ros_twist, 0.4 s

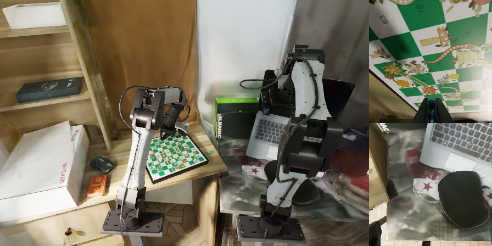R 272 -274 298, 44 0 -90, -1 -100 0, 98. L 404 184 60, -4 40 -91, -97 -22 -6, 7. Camera -407 3 714, 82 7 -57, 7 -100 -3

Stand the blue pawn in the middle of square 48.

right_twist: {linear: {x: 0.000, y: 0.000, z: 0.000}, angular: {x: 0.00, y: 0.00, z: 0.00}}
right_gripper: {position: 0.098}
left_twist: {linear: {x: -0.018, y: -0.038, z: -0.003}, angular: {x: -0.45, y: -0.39, z: 0.31}}
left_gripper: {position: 0.004}
